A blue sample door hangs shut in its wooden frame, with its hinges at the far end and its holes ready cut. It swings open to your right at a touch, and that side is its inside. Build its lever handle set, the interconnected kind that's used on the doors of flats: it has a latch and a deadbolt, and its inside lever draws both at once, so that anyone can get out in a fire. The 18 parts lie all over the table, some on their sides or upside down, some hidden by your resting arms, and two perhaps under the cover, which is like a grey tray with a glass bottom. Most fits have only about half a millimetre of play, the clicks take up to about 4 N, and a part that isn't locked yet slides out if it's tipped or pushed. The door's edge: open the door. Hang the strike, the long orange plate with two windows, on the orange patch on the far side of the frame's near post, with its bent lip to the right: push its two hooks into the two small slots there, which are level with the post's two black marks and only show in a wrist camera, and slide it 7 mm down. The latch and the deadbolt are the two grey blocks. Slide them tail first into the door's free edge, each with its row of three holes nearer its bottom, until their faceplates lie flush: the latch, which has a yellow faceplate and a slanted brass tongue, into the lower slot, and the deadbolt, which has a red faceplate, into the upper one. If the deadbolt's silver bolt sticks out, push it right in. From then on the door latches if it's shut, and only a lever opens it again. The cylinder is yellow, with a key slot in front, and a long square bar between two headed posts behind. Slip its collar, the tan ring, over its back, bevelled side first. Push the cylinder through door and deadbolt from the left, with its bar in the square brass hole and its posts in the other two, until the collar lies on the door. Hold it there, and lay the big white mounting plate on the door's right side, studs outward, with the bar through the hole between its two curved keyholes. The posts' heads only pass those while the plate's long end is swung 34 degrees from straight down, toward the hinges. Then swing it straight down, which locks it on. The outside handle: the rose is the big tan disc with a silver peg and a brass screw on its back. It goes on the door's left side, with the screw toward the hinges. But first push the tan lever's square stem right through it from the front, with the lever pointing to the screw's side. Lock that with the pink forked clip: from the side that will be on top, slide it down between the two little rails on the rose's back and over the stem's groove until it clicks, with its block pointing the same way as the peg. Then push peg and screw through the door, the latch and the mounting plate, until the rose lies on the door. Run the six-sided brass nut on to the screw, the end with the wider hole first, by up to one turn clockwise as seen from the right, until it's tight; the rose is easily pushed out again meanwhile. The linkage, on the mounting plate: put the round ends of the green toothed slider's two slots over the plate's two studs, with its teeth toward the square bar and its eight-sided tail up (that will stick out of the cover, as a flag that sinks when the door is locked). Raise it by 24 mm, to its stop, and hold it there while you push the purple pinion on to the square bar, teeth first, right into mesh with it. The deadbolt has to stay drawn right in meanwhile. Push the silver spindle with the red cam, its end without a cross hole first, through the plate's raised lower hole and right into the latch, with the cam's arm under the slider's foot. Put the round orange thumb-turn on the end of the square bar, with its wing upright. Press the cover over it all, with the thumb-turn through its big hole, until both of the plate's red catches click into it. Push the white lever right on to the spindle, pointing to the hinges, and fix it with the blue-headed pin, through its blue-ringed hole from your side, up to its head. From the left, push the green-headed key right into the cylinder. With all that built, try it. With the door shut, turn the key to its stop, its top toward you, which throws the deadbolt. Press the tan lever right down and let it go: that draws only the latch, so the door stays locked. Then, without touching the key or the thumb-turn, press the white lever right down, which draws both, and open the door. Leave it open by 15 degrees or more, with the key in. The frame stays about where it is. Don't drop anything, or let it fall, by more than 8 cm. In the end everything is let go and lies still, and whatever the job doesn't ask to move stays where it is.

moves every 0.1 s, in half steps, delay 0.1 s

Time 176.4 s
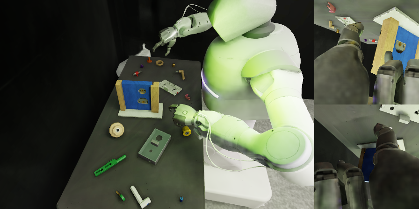C546 R503655522456590496588544518079e619606549 L525672399483584552405472514062e580598303

R502508517495508497500 L511514490505494495500
R502512523493510496500 L514518487506490493500
R502514525493510496500 L516522486506490491500
R500514523493510496500 L516522488506490491500
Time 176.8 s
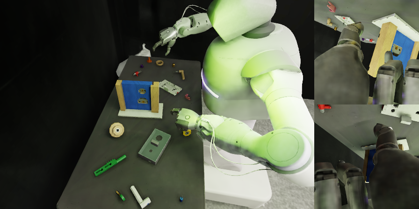C546 R503657526458591494590542510079e620606549 L528676396483582555403475507062e581599302

R500512523493510496500 L516522488506490493500
R499508518495508497500 L513518491503492495500
R501510519495508497500 L513516491503492495500
R503514521495510497500 L513520489506492493500
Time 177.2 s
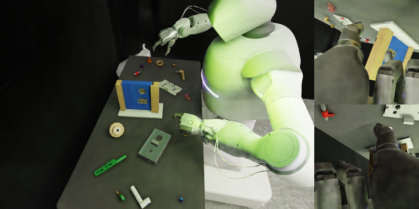C546 R504660531460592493592540503079e620606549 L531680394483581557402479500062e580599303

R502514523495512497500 L514522487506492491500
R500514523493512496500e495488503 L516522488506490493500e504510499
R500516523493510496500e493486504 L516522488506490493500
R502512517495508497500 L515520490504492493500
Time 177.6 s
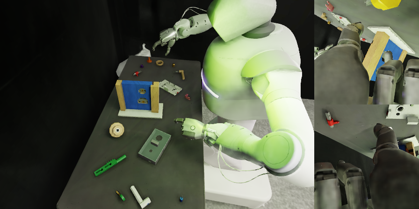C546 R504663536462592491593537493079e620605549 L533684392483579559402485492062e580601303

R502512517495508497500 L510516492503494495500
R503516521495510497500 L511518490504492493500
R501516521493510496500 L513520489504492493500
R501516521493510496500 L515520490506492493500
